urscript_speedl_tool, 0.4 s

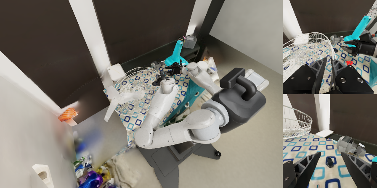R 215 887 829, -82 43 39, 43 0 90, 56. L 141 775 636, -7 61 79, 97 -13 19, 11. Camera 996, 0 84 54, 100 0 0

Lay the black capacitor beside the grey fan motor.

speedl(in_tool([0.000, 0.000, 0.000, 0.00, 0.00, 0.00]), a=5) # right
rq_move(78) # right
speedl(in_tool([0.000, 0.000, 0.000, 0.00, 0.00, 0.00]), a=5) # left
rq_move(255) # left
